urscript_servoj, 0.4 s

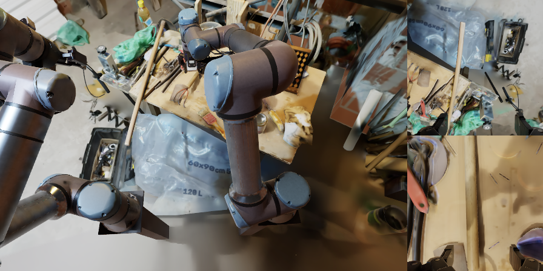R joints 105 -57 84 -117 -91 -134, 620 -4 93, -1 0 -100, -51 -86 0, 75. L joints 73 -126 112 -102 -82 -15, 372 371 426, 47 1 -88, 0 100 1, 88. Camera -177 -30 962, 47 -1 -89, -5 -100 -2
servoj([1.8287, -1.0034, 1.4747, -2.0406, -1.5821, -2.3309]) # right
rq_move(37) # right
servoj([1.2760, -2.1995, 1.9588, -1.7825, -1.4234, -0.2548]) # left
rq_move(0) # left

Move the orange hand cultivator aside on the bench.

servoj([1.8374, -0.9675, 1.4494, -2.0547, -1.5802, -2.3812]) # right
